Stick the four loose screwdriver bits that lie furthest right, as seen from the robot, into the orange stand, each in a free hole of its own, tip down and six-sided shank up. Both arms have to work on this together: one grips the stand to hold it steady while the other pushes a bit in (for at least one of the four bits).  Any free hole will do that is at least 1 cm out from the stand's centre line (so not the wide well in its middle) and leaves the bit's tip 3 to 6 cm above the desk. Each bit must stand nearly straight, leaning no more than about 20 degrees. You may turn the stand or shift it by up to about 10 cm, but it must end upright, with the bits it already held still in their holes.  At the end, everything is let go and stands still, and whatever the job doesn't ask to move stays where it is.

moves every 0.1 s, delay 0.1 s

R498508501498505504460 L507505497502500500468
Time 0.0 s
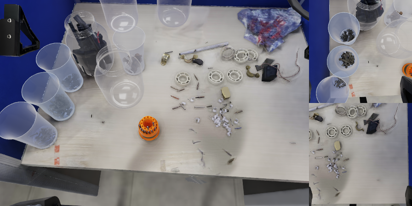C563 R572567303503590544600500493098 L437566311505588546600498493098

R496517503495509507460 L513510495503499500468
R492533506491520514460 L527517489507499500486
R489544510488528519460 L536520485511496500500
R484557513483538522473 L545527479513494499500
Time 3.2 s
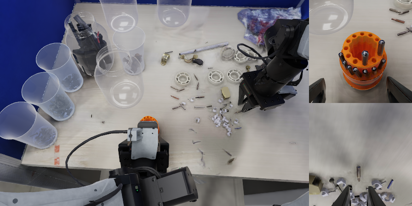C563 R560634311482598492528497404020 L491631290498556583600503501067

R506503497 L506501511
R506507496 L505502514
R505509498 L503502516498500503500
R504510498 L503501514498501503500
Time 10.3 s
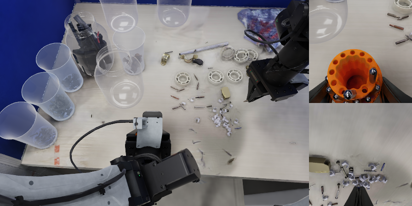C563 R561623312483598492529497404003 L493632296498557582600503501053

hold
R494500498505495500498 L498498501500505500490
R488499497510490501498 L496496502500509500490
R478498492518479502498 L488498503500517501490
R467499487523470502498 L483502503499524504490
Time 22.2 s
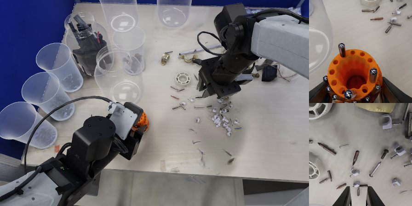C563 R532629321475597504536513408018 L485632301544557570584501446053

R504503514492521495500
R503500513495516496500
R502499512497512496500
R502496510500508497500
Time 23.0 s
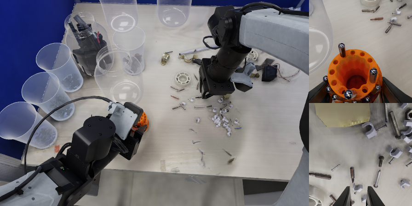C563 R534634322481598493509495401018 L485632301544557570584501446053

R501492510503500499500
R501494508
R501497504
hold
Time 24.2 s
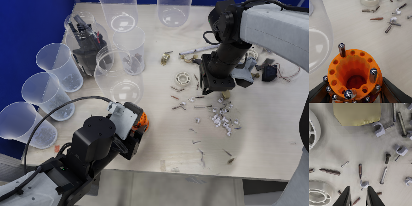C563 R534632325482598496509498400018 L485632301544557570584501446053

R505517490
R504515493
R504516494
R504516495
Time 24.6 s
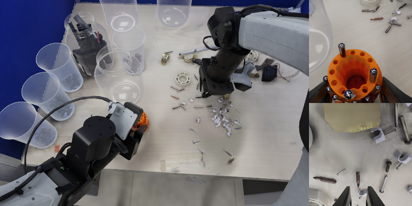C563 R534636324482598496509498400018 L485632301544557570584501446053

R503517495
R503517496
R503516496
R503513495
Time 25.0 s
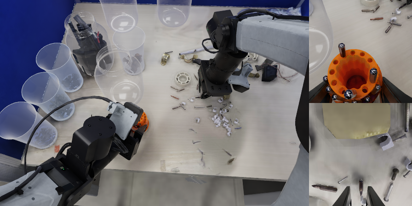C563 R534638325482598497509498400018 L485632301544557570584501446053

R503510495
R503508494
R503507494
R503507494
R503507494
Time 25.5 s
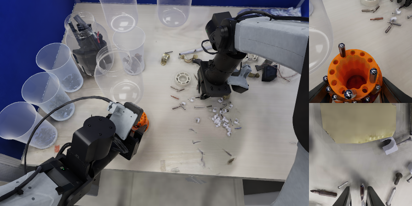C563 R534640325482598496509498400018 L485632301544557570584501446053

R503505495
R503504496
R503504496
R502504496
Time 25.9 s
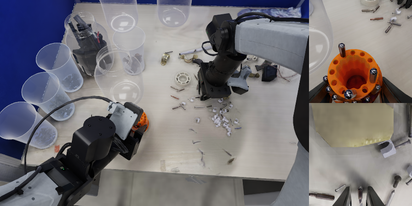C563 R534641324481598496508497400018 L485632301544557570584501446053

R503504496
R503504496
R502504496
R502504496
R503504496
R503504496
R503504496
R503504496499499499482
R503504496499499499482
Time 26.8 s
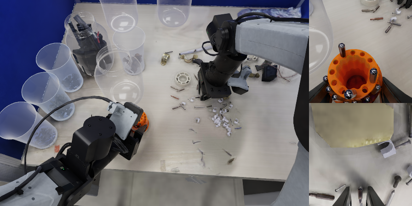C563 R534641325481598497508498400011 L485632301544557570584501446053

R502504494
R502504494
R502503494
R502503494
R502504494
R502504495
R502504494
R502504494
R502503494
R502504494
R502503495
R502503495
R502504495
R502503495
R502504495
R502503495
R502504495
R502503495
R501501497
R500498500
R500493500
R500488501
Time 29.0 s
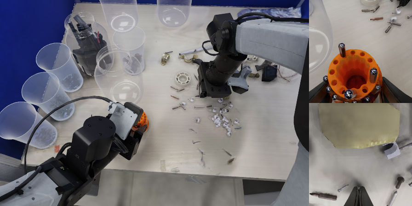C563 R534641324481598496509498400003 L485632301544557570584501446053

R498476505
R497465510503500500498
R496457516506500501498
R495452517508500502498
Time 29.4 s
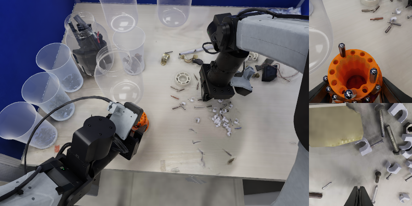C563 R535638321483598489509490401003 L485632301544557570584501446053

R495454517509500502498
R495456516509500502498
R495463516509500502498
R495470515509500502498
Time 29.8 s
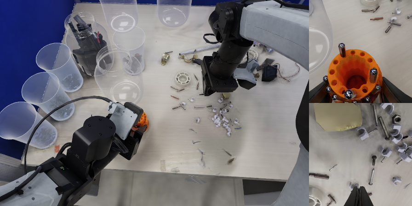C563 R535631322484598488509489401003 L485632301544557570584501446053

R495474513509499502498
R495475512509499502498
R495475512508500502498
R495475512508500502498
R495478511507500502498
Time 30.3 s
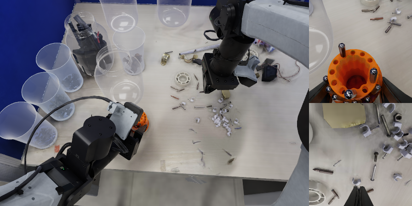C563 R535629323483598491509492401003 L485632301544557570584501446053

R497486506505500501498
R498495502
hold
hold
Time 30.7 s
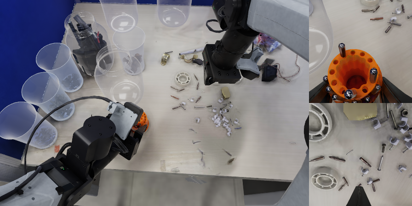C563 R535624325482598496509498400000 L485632301544557570584501446053

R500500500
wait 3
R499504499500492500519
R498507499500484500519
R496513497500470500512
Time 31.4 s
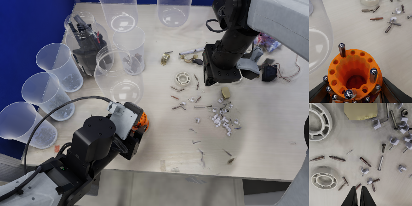C563 R535624325482598496511498401013 L485632301544557569584501446053

R494519497499460500500
R493524495498456500500
R493527495497455499500
R494524495498460499500
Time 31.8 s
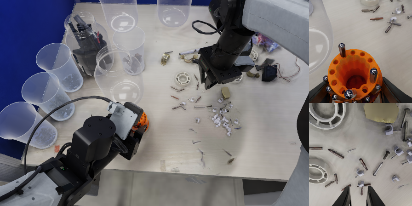C563 R534626325483598492543499410019 L485632301544557569584501446053

R495521497499465499500
R497518496498473499500
R498516497498478499500
R499515497498485499500
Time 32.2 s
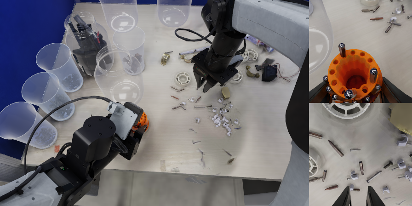C563 R532629325486598488566500425019 L485632301544557569584501446053

R499513497497490499500
R499513497497494498500
R498513497497496498500
R498512497497496498500
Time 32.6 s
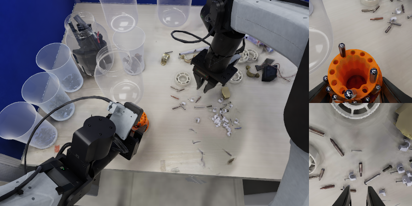C563 R533630324487598487574501432019 L485632301544557569584501446053

R498512497497497499500
R499510498498498499500
R500506499
R500503499
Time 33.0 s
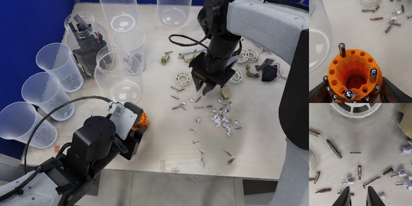C563 R532632324488598484575498434019 L485632301544557569584501446053

R500502499
R500502498
R500502499
R500502499
R500502499
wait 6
R502505497
R504509495
R504510495
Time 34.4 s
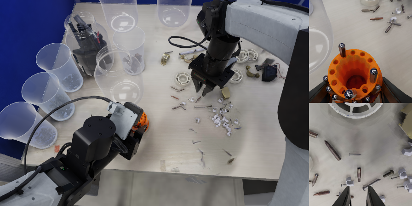C563 R532634323489598484575498434019 L485632301544557569584501446053

R503509497
R502508500
R502509500
R502509501
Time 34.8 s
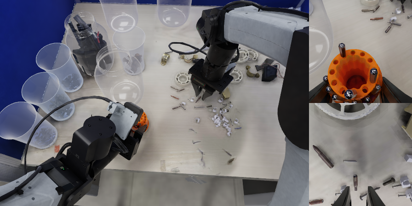C563 R532637322489598484575498434019 L485632301544557569584501446053

R502510501
R502509502
R501508503
R502505502
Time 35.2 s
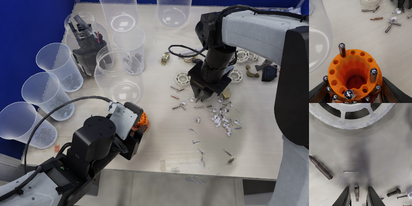C563 R532640323489598484575498434019 L485632301544557569584501446053

R502503502
R502503502
R502503502
R502503502
R502503502
R502503502
R502504502
R502503502
R502503502
R502503502
R502503502
R502503502
R502503502499500500481
R502503502499500500481
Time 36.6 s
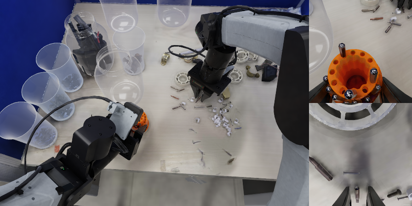C563 R532641323489598484575498434011 L485632301544557569584501446053

R502503501
R502503501
R502503501
R502503501
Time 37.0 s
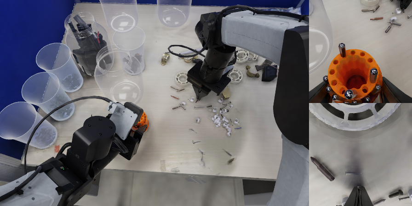C563 R532641323489598484576498435003 L485632301544557569584501446053

R502503501
R502503501
R501503501
R501503501
R501503501
R501503501
R502503501
R502503501
R501503501
R501503501
R501503501
R501503501
R501503501
R501501501
R501498501
R502493501
R501489502
R501477502
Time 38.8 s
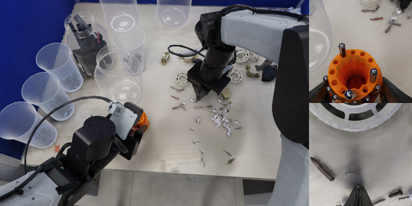C563 R532641323489598483576497435003 L485632301544557569584501446053

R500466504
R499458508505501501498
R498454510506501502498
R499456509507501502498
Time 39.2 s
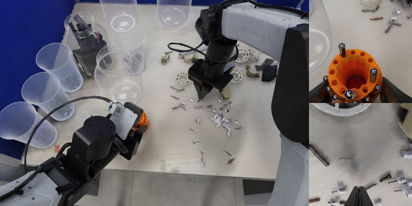C563 R533637321490597478576493435003 L485632301544557569584501446053

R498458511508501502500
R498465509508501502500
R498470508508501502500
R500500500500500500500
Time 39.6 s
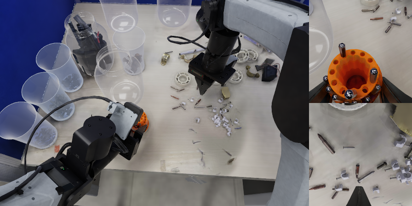C563 R532631322491597477576492435000 L485632301544557569584501446053

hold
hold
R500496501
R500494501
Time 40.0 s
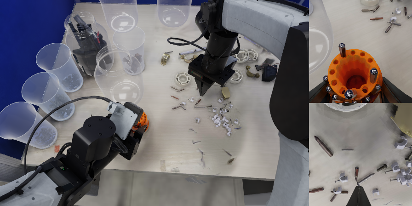C563 R533632322491597476576491435000 L485632301544557569584501446053

R500494501
R498495499507502499519
R496495497513504498519
R496493494514505497512
R495488494513505497500
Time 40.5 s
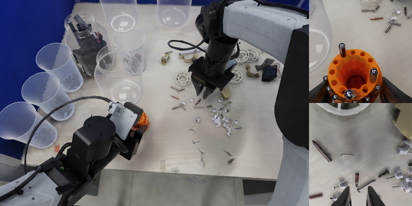C563 R533634321492598482575494434019 L485632301544557569584501446053

R497489497508504498500
R499491497504503498500
R499493499503502499500
R498493499503502500500
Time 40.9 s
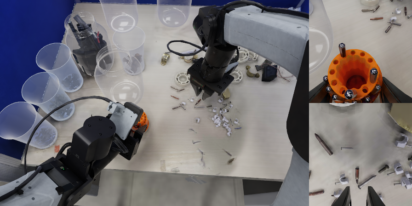C563 R532633321494599489573497432019 L485632301544557569584501446053

R498493499503501500500
R498492500
R498495500
R499498500
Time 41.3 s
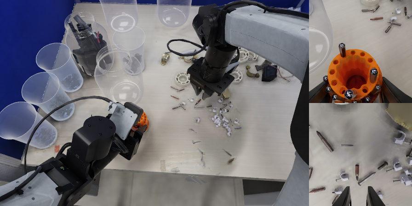C563 R532632320494599491573498431019 L485632301544557569584501446053

hold
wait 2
R501504499498501500500
R501509499497502500500
R501510498497502500500
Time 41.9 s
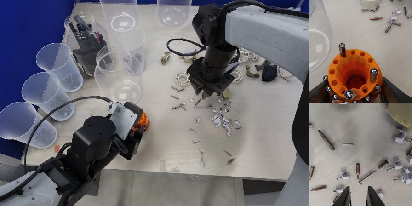C563 R532631320494599492572499431019 L485632301544557569584501446053

R502512497497502500500
R502515496497501500500
R502515496
R502515497
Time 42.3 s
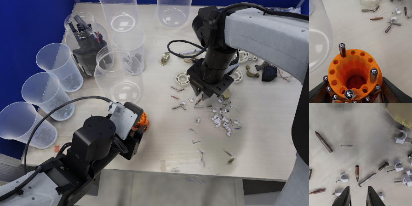C563 R532633320494600492572499430019 L485632301544557569584501446053

R501515498
R501516498497501500500
R501517498497501500500
R502518497496501499500
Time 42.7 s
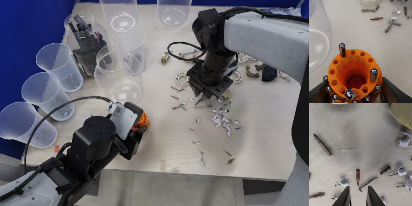C563 R532635320494600493571500430019 L485632301544557569584501446053

R502519497496501499500
R501520497495501499500
R502521497495500499500
R501521498495500499500
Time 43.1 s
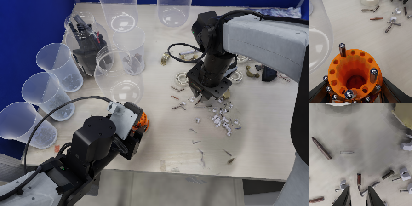C563 R531637321493600494571500430019 L485632301544557569584501446053

R501520499496500499500
R501517498495500499500
R502515497495500499500
R502513496496500499500
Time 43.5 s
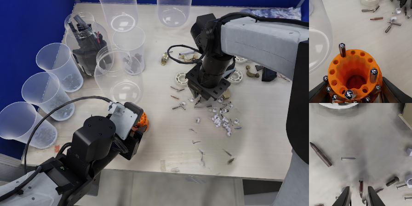C563 R531639321493600494571500430019 L485632301544557569584501446053

R501512497496500499500
R502512497496500499500
R501512497496500499500
R501510498497500500500
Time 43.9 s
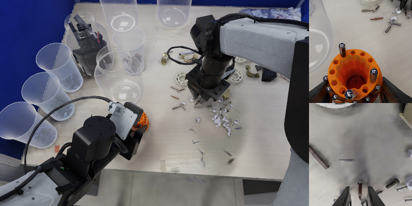C563 R531640321494600492571499430019 L485632301544557569584501446053

R501505499
R501504499
R501504499
R501504499
R501504499
R501504499
R501504499
R501504499
R501504499
R501504499
R501504499
R501504499499500500494
R500504499499500500494
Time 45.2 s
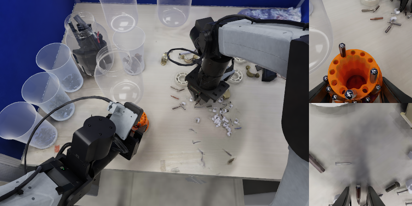C563 R531641321494599491571498430017 L485632301544557569584501446053

R501504498498500500491
R502503498498500499492
R501503497498500499495
R501503498
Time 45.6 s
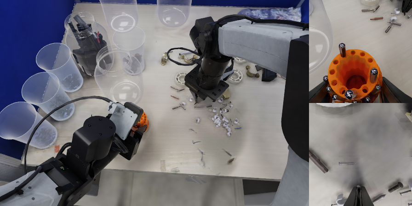C563 R531641321493599492571499430004 L485632301544557569584501446053

R501503498
R501503498
R501503499499500499504
R501503499
R501503499
R502503499
R502503499
R501503499
R501503499
R501503499
R501503499
R501503499
R502503499
R502503499
R501503499
R501503499
R501501499
R501498499
R501495499
R502493499
R501493500
R500493502
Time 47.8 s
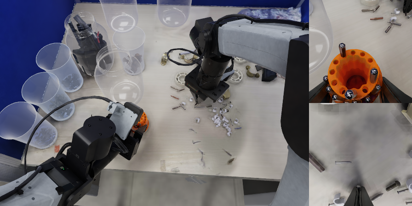C563 R531641320494599490571498430003 L485632301544557569584501446053

R500493503
R500493503
R500493503
R499493504
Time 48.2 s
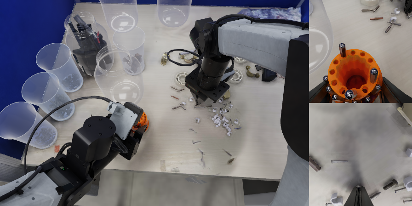C563 R532641319494599489571496430003 L485632301544557569584501446053

R499493506
R499493506
R499494505
R499496502
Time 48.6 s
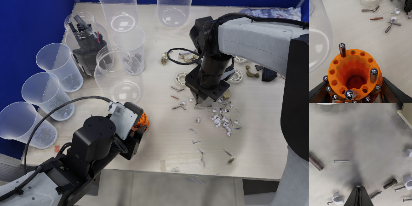C563 R532640320495599490571497430003 L485632301544557569584501446053

R499497502
R499497501
R500497501
R500497501
R500497501
R499497501
R499497501
R500497501
R500497501
R499497501
R499498501
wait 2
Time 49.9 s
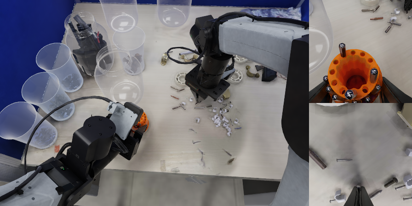C563 R531640320494599490571497430003 L485632301544557569584501446053

hold
R500498500
R500496501
R500492500
R500488500
R500484499506494504500
R499481500512488508500
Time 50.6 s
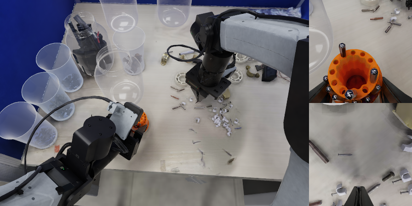C563 R531637320494599490571497430003 L485632301544557569584501446053

R497476494520478512500
R497476487525471514500
R492476479529464513500
R486477475532459512500
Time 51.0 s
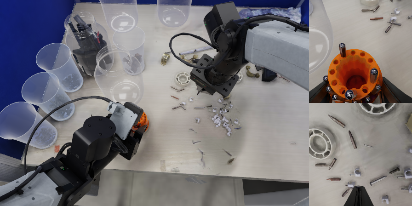C563 R531627323484598515580521444003 L485632301544557569584501446053

R478484471535457509500
R473492468536457507500
R468501464537458504500
R465507462538460502500
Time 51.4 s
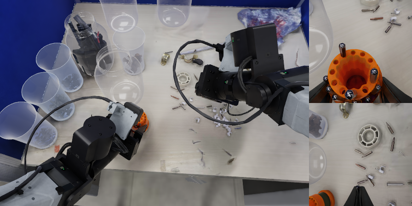C563 R525615318459575551588548500003 L485632301544557569584501446053

R462512460539462499500
R463516460539464497500
R466519463537469495500
R469522465534472493500
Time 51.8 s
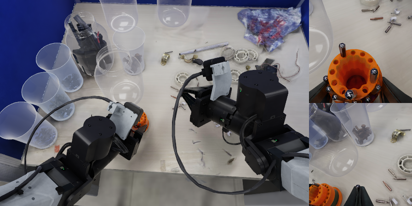C563 R514610312437539567577533554003 L485632301544557569584501446053

R469528470526478491500
R469532474521482491500
R467531482510488492500
R467533488500494492500
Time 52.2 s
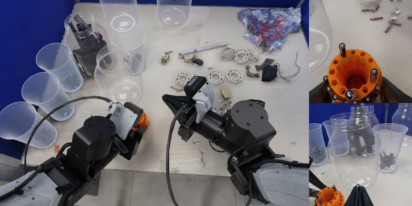C563 R503610307423516562563505577003 L485632301544557569584501446053

R472524495498498494500
R477514505500501497500
R484512508499502498500
R488513505498501497500
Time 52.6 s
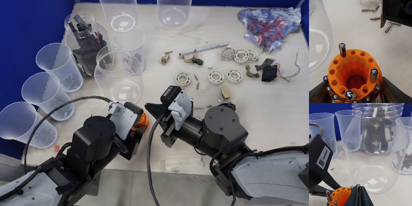C563 R493614305421518558560502580003 L485632301544557569584501446053

R493512502
R496512500498500498500
R498515498497500497500
R498514497497499498500
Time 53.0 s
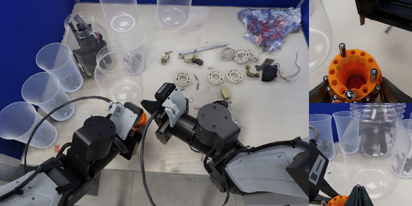C563 R491614307422518560561501579003 L485632301544557569584501446053

R498512497498499498500
R498513497497499498500
R498510497
R499505498
